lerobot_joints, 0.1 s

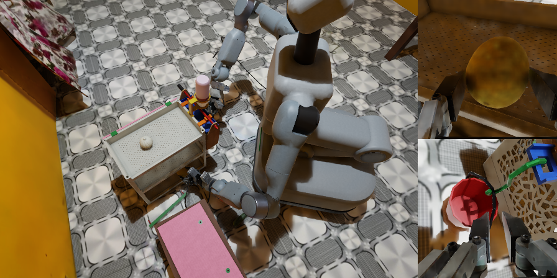R joints 14 39 -103 96 4 16 -3, 351 -84 179, 10 70 -71, 75 41 52, 15. L joints 53 -46 37 -68 -48 -27 -9, 459 214 60, 82 -35 -44, -40 -92 -1, 60. Camera 208 707 1366, 9 -49 -87, -98 -18 0
{"right_j1.pos": 13.7, "right_j2.pos": 39.1, "right_j3.pos": -103.3, "right_j4.pos": 96.0, "right_j5.pos": 3.7, "right_j6.pos": 15.8, "right_j7.pos": -3.0, "right_grip.pos": 15, "left_j1.pos": 53.3, "left_j2.pos": -46.2, "left_j3.pos": 36.9, "left_j4.pos": -67.5, "left_j5.pos": -48.1, "left_j6.pos": -27.2, "left_j7.pos": -9.4, "left_grip.pos": 60}

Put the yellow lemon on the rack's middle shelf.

{"right_j1.pos": 13.7, "right_j2.pos": 39.1, "right_j3.pos": -103.3, "right_j4.pos": 96.0, "right_j5.pos": 3.7, "right_j6.pos": 15.8, "right_j7.pos": -3.0, "right_grip.pos": 15, "left_j1.pos": 55.6, "left_j2.pos": -45.2, "left_j3.pos": 35.6, "left_j4.pos": -69.1, "left_j5.pos": -46.9, "left_j6.pos": -28.0, "left_j7.pos": -9.6, "left_grip.pos": 20}
